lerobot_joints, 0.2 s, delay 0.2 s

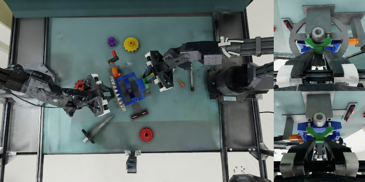R joints -8 -6 32 28 37 134, -8 -63 155, -21 52 -82, -94 -35 2, 19. L joints -21 -7 35 37 38 114, -64 82 145, 17 -55 -82, 94 33 -2, 19. Camera -161 -10 797, 16 -2 -99, -2 -100 2
{"right_j1.pos": -7.8, "right_j2.pos": -6.2, "right_j3.pos": 31.6, "right_j4.pos": 28.2, "right_j5.pos": 36.5, "right_j6.pos": 134.0, "right_grip.pos": 32, "left_j1.pos": -20.6, "left_j2.pos": -6.6, "left_j3.pos": 35.2, "left_j4.pos": 37.2, "left_j5.pos": 37.8, "left_j6.pos": 114.3, "left_grip.pos": 32}

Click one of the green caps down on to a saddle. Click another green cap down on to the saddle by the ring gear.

{"right_j1.pos": -8.1, "right_j2.pos": -5.4, "right_j3.pos": 33.1, "right_j4.pos": 29.1, "right_j5.pos": 35.4, "right_j6.pos": 132.3, "right_grip.pos": 12, "left_j1.pos": -20.5, "left_j2.pos": -6.1, "left_j3.pos": 35.8, "left_j4.pos": 37.7, "left_j5.pos": 37.1, "left_j6.pos": 113.3, "left_grip.pos": 12}
